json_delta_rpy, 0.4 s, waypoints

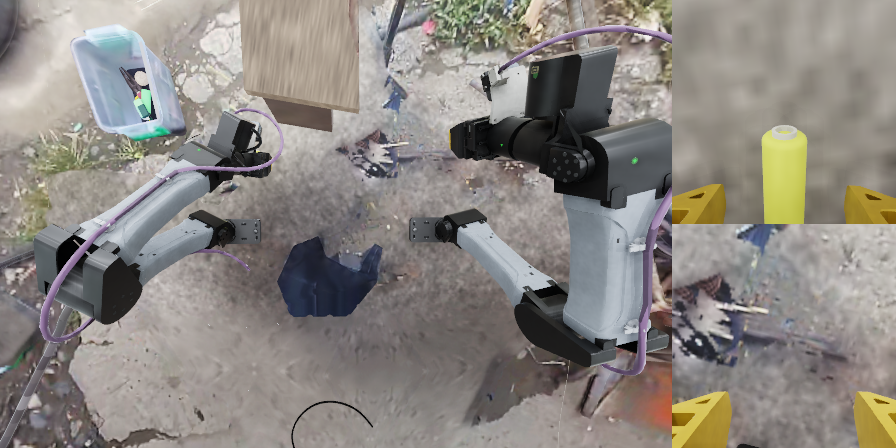R 200 -261 244, 41 10 -91, 24 -97 1, 52. L 195 218 21, 23 -6 -97, -17 -99 2, 48. Camera 47 -6 725, -4 0 -100, -1 -100 0

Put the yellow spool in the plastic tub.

{"right": {"position": {"x": -0.1, "y": 0.0, "z": 0.1}, "grip": 0.57}, "left": {"position": {"x": 4.1, "y": -0.1, "z": -13.3}, "rotation": {"roll": 2.4, "pitch": 4.4, "yaw": 0.0}, "grip": 0.52}}
